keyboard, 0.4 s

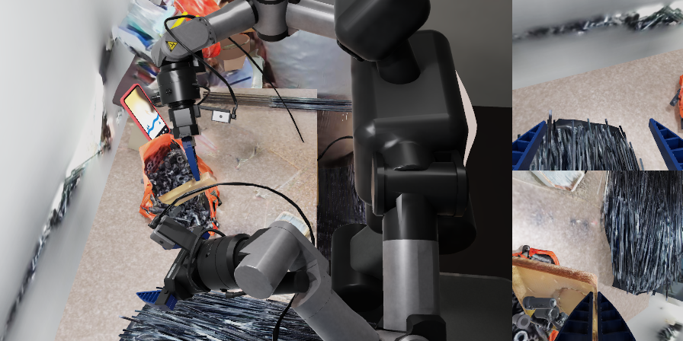R -147 943 837, 21 69 -69, 3 -71 -70, 4. L -194 898 560, -76 58 29, 34 -2 94, 102. Camera 1133, -1 74 67, 100 1 0

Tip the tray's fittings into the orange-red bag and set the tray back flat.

R> d3 w27 k15 e6 j2 x4
